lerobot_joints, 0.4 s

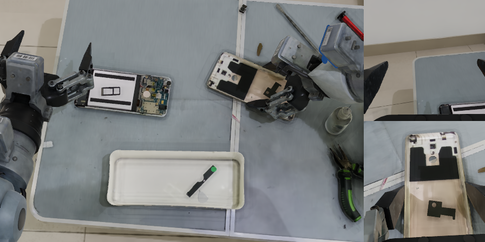R joints -19 43 -31 86 28 -32 -42, 524 -105 10, 24 57 -79, 93 -38 0, 71. L joints 78 -78 -31 -115 -10 24 5, 541 207 124, 95 -15 -27, -15 -99 0, 101. Camera 147 19 872, 34 0 -94, 3 -100 1
{"right_j1.pos": -18.7, "right_j2.pos": 42.9, "right_j3.pos": -30.9, "right_j4.pos": 86.4, "right_j5.pos": 28.1, "right_j6.pos": -31.9, "right_j7.pos": -41.6, "right_grip.pos": 70, "left_j1.pos": 77.7, "left_j2.pos": -78.4, "left_j3.pos": -31.4, "left_j4.pos": -115.0, "left_j5.pos": -9.8, "left_j6.pos": 24.4, "left_j7.pos": 4.8, "left_grip.pos": 100}

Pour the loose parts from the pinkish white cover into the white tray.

{"right_j1.pos": -16.4, "right_j2.pos": 42.2, "right_j3.pos": -31.3, "right_j4.pos": 87.3, "right_j5.pos": 27.4, "right_j6.pos": -32.2, "right_j7.pos": -45.3, "right_grip.pos": 52, "left_j1.pos": 77.7, "left_j2.pos": -78.4, "left_j3.pos": -31.4, "left_j4.pos": -115.0, "left_j5.pos": -9.8, "left_j6.pos": 24.4, "left_j7.pos": 4.8, "left_grip.pos": 100}
